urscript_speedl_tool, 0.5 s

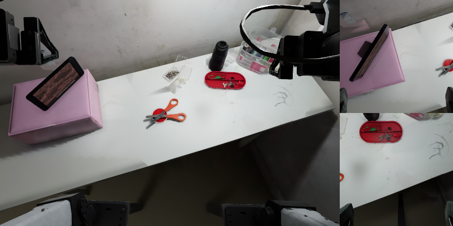R 241 292 227, -1 91 40, 100 3 -5, 89. L -261 245 234, 2 87 49, 100 -1 -1, 98. Camera 569, -2 91 42, 100 2 0

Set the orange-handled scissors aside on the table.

speedl(in_tool([-0.033, -0.086, 0.107, -0.06, -0.17, 0.24]), a=5) # right
rq_move(51) # right
speedl(in_tool([0.000, 0.000, 0.000, 0.00, 0.00, 0.00]), a=5) # left
rq_move(0) # left
